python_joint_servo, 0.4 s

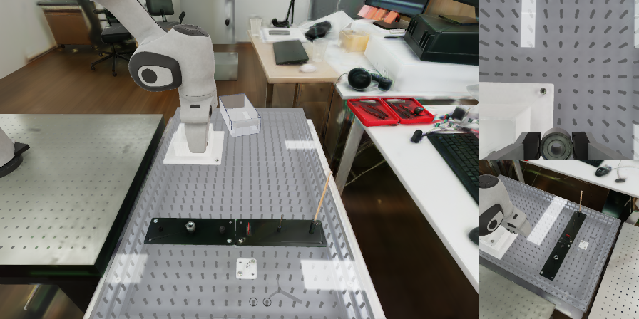R joints 13 35 3 -113 -1 149 46, 586 170 86, 0 2 -100, 26 -97 -2, 24. Camera 829 -373 504, -19 75 -63, 97 25 0
arm.servo_j([0.225, 0.619, 0.054, -1.972, -0.018, 2.592, 0.809])
arm.gripper.move(0.024)

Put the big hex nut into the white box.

arm.servo_j([0.355, 0.560, 0.043, -2.070, -0.044, 2.630, 0.970])
arm.gripper.move(0.018)
